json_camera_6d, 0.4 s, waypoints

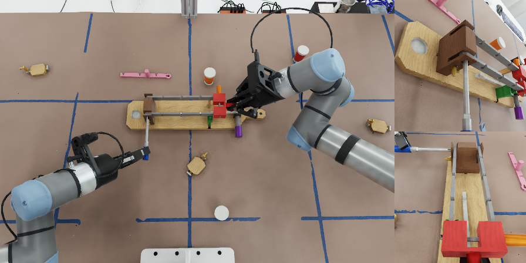R 109 -84 812, -67 24 71, 1 -95 32, 18. L -159 60 752, 60 -27 76, 71 -25 -65, 16. Camera 813, 2 -35 -94
{"right": {"position": [0.109, -0.084, 0.812], "rotation": [-0.745, -0.220, -0.630, 0.007, -0.947, 0.322], "gripper": 0.018}, "left": {"position": [-0.159, 0.060, 0.752], "rotation": [-0.365, -0.930, -0.039, 0.715, -0.253, -0.652], "gripper": 0.016}}

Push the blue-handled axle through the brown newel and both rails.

{"right": {"position": [0.109, -0.084, 0.812], "rotation": [-0.745, -0.220, -0.629, 0.008, -0.947, 0.322], "gripper": 0.000}, "left": {"position": [-0.159, 0.045, 0.757], "rotation": [-0.366, -0.930, -0.040, 0.714, -0.253, -0.653], "gripper": 0.000}}
